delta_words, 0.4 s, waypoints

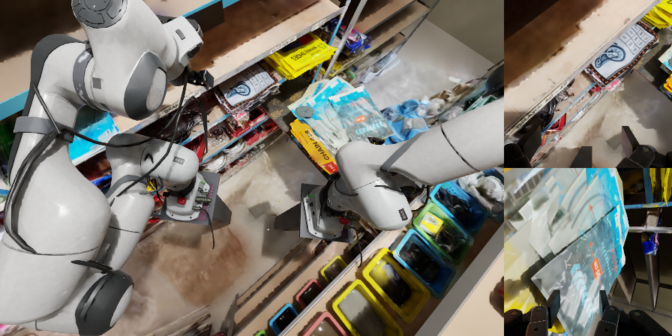R 611 867 435, 10 53 84, 5 -85 53, 48. L -174 471 432, 5 89 45, 99 1 -13, 88. Camera 1167, 1 95 32, 100 -2 0

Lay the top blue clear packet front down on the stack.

R right 3 down 82 near 11 tipaway 17 tipright 1
